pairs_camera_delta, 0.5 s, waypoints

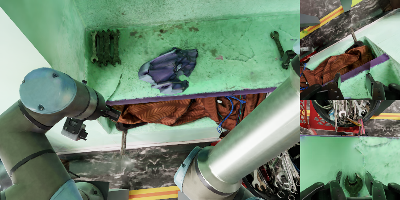R 560 -139 842, -2 38 93, -100 8 -6, 46. L -133 31 644, 12 15 98, -91 -38 17, 50. Camera 759, -1 -38 -93

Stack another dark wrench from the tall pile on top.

R: position x=-78 y=-26 z=-43 rotation rx=+4.3 ry=-0.5 rz=+0.1 grip=-1 | L: position x=+0 y=+0 z=+0 rotation rx=-0.1 ry=-0.1 rz=+0.0 grip=+1
